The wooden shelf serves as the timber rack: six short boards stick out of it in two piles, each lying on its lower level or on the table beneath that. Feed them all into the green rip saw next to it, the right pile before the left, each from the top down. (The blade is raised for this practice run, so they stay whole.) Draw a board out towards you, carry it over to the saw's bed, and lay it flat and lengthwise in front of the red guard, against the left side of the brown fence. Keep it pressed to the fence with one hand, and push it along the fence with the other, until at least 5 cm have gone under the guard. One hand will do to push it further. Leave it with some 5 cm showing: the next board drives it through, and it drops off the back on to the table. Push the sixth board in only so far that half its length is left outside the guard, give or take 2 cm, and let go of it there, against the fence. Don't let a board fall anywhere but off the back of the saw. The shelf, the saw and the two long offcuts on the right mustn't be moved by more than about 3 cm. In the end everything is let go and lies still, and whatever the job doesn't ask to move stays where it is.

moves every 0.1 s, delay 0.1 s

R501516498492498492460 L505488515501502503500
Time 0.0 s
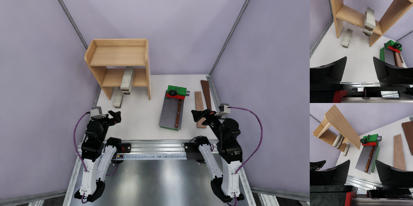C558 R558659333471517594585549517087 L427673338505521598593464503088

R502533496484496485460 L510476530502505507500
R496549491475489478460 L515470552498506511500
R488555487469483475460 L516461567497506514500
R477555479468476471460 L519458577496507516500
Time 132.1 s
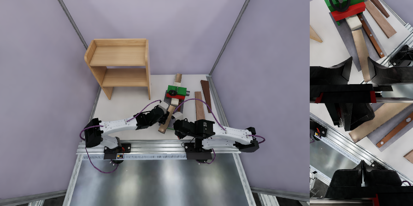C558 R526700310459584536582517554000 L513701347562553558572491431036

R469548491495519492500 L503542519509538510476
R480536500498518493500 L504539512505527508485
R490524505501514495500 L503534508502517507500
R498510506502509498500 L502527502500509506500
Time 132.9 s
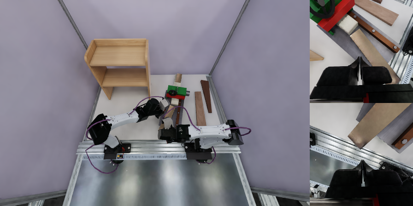C558 R515715308477589538592508539000 L513709356574556538546500411000

R503503501 L499516500499501503500
R503503500 L499515500499501503500
R503502500 L498511500
R503502500 L498507500
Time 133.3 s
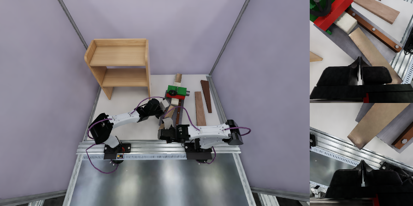C558 R515715308477589539593507537000 L514712356573557537545500411000

R504502500 L498504499
R504502500 L498504499
R504502500 L497505498
R503502500 L497505498
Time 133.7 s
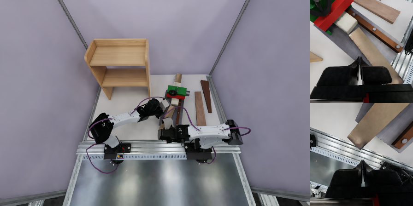C558 R515715308477589539593507537000 L514712356573557537545501411000

R503502500 L498503498
R503501500
R502501500
R502501500
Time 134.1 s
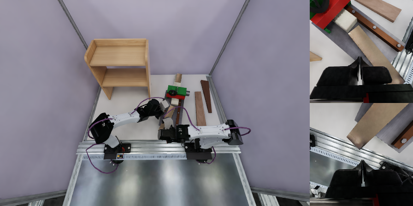C558 R516715308478589539593507537000 L513713356573558537545500411000

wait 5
R500500499501498500500 L511502502
R499500499502497499500 L522504505
R499500499503496499500 L530503500
R498500500504495499500 L536497496
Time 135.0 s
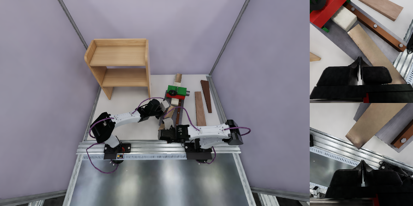C558 R516716308479590539593506537000 L515715356572559536545500410000

R498500500504494498500 L530496489501500498500
R498500501504494498500 L524495488
R498500501503495499500 L517495493
R497500501503497499500 L513495496
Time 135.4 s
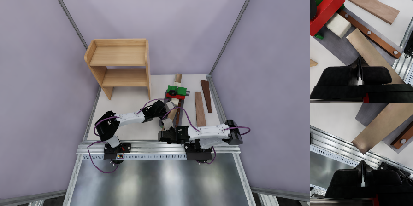C558 R517716307479589541591503541000 L521715354573559536544501410000

R497500501 L511495498
R497499500 L510495499
R497499500 L510495499
R497499500 L510495499
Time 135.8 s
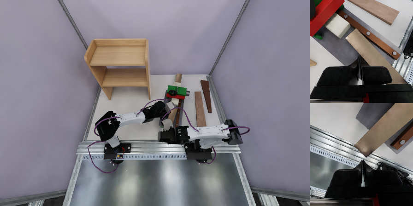C558 R517716308479588542590501543000 L522715354572558536544501410000

R498499506 L510495502
R499499511501501500500 L508495506500500498500
R499498515502502500500 L506495511
R500498517502503500500 L504495514500501497500
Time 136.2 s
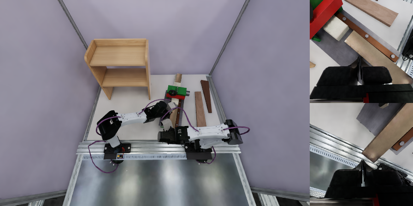C558 R517716308479588542590500544000 L525715354573558536544500410000

R501498517502504500500 L504495515499502497500
R501498518502506501500 L507494515499503496500
R502498520501511503500 L508495516499503496500
R502498523501515504500 L509495514499504496500
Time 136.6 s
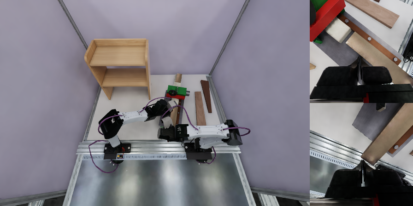C558 R517716312481588544591499541000 L526715357573558536545499411000

R504498525501517505500 L508495513500503496500
R504498526501519505500 L508494512500503496500
R505498527501519505500 L507495512500503496500
R506498528502519505500 L507495513499503495500
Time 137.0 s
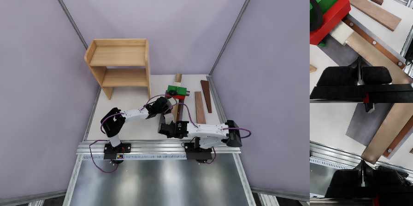C558 R519716318485587546596501529000 L527715361573558536546497411000

R506497529503518504500 L507494513499503495500
R506497529505517504500 L507495512500503496500
R506497529506513502500 L507495512500502496500
R506496531507510501500 L506495511501502497500
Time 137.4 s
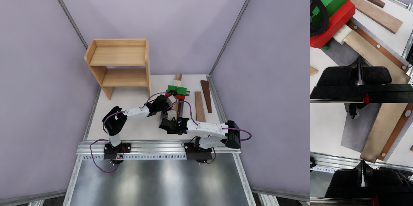C558 R520716324490587548599503515000 L527715366574557536546496411000

R507495533509508500500 L506495512502502497500
R507494534510507499500 L506494511502503497500
R508493537513507497500 L507495511502504497500
R509493540516508495500 L507494512502505497500
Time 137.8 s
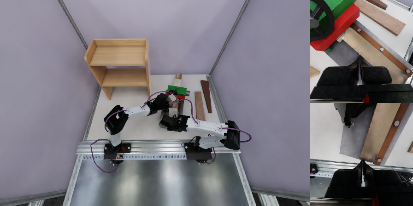C558 R522716331493585552600503509000 L528715369574556538547496412000

R509493545518511495500 L507494512501508496500
R510491547519513496500 L507494511500510495500
R511490551520517499500 L507494510499512493500
R511489552521520501500 L506494509499514492500
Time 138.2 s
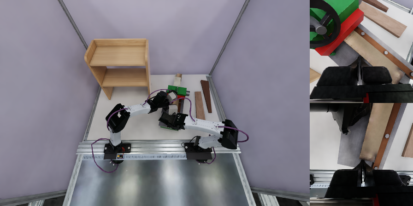C558 R524716339501580561600497503000 L529715373576555536546495411000

R514489552521520501500 L501493506499515492500
R516491550520520499500 L496492504499516493500
R515492544517517499500 L481493498499517497500
R514494538515514497500 L468494495500517501500
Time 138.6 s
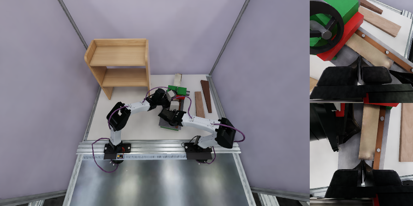C558 R527715352513570571599495487000 L529715375582551526536490407000

R511495529511510497500 L460491495502513504500
R509495523509507498500 L457486493503509505500
R505496515506504499500 L457481489503504506500
R502497509504502500500 L458480486503501506500
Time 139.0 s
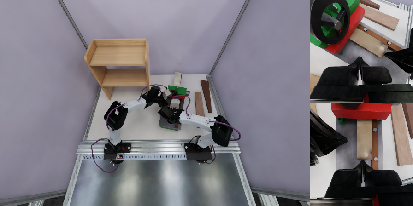C558 R530716358521563575597492479000 L521713377583553520528492404000

R504496496500499500500 L459481483502499506500
R506496485497496499500 L458485482501497507500
R508490478497493499500 L459488480499495507540
R508483472497490499500 L461489480497493507540
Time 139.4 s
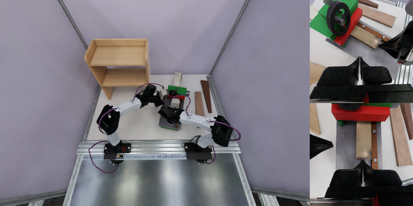C558 R531715358521562575598491480000 L514706373581554522529495404003

R507478470498488500540 L464490479497492506540
R507478469498487500540 L466491478497492506540
R508482469498486499540 L470494477496493505540
R508484470498486499540 L473495478496494505534
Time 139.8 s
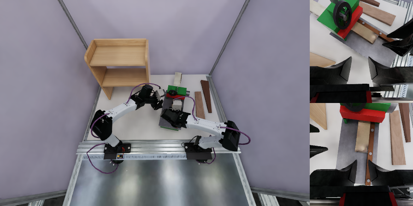C558 R531708351512561579599492491039 L507700369578557526534497406065

R504484477499488501540 L480492484498496502510
R499483484501491503534 L486490489501497501505
R498490491500494503511 L490494491
R498495495499497502505 L491498492
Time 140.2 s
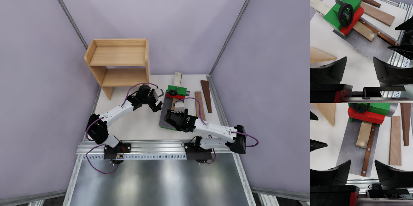C558 R532702345502559581600494502084 L503695367577556530538497408086

R500497497 L492501492
R500498498 L491502493
R499498498 L491502493
R499498498 L491502493
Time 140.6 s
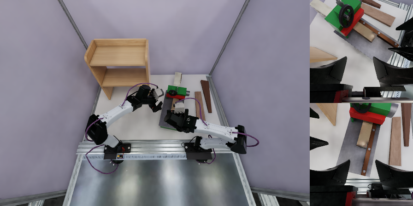C558 R532701344501559581600494504087 L503695366577556531539498408086

R499498498 L492502493
R499497498 L494503495
R499497499 L497503498
R499497500 L499504500
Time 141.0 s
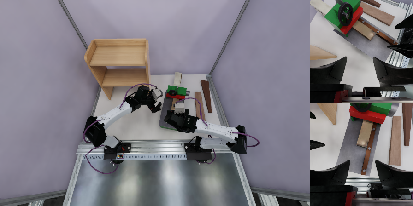C558 R532702344500560580600494504087 L502694364576557531539498408086

R498497500 L499503501
R498497501 L500502501
R499497501 L500502502
R499498501 L500501502
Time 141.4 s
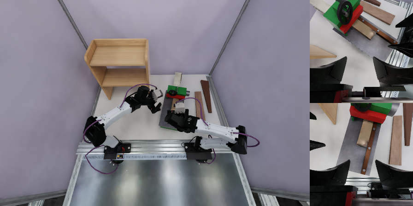C558 R532701343499560580600495505087 L501695364576557531539498408086

hold
hold
hold
hold
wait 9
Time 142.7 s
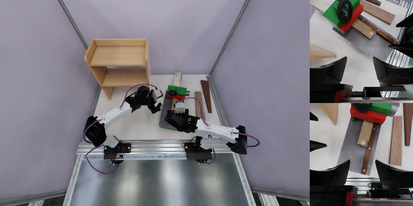C558 R532701343499560580600495505087 L501695364576558530539497408086

hold
hold
hold
hold
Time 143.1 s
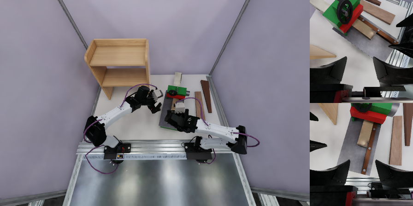C558 R532701343499560580600495505087 L501695364576558530539497408086

done
